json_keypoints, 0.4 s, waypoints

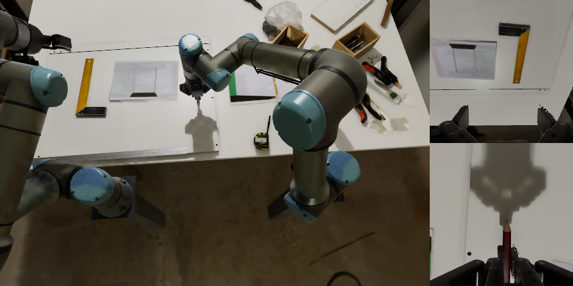R 380 55 87, 0 0 -100, -8 100 0, 10. L 372 460 428, 48 -1 -88, 2 100 0, 88. Camera -225 23 1115, 36 -2 -93, -7 -100 0
{"right": {"points": [380.7, 55.1, 207.5, 381.7, 40.0, 87.5, 379.3, 69.9, 87.5]}, "left": {"points": [314.1, 460.8, 533.6, 372.8, 513.6, 428.4, 371.1, 406.1, 428.5]}}

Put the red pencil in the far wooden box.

{"right": {"points": [435.3, -100.8, 242.7, 433.7, -110.7, 122.7, 436.7, -90.9, 122.7]}}
